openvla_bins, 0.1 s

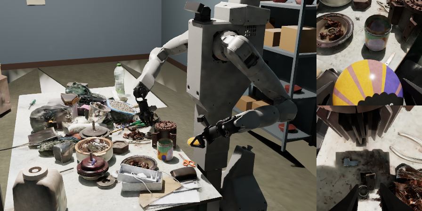R -56 119 2127, 29 96 -4, -79 21 -58, 28. L 189 174 1709, -70 39 60, 53 -30 80, 87. Camera 912, 0 -94 -34

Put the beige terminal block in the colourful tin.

126 136 132 128 128 129 79 128 128 128 128 128 128 130
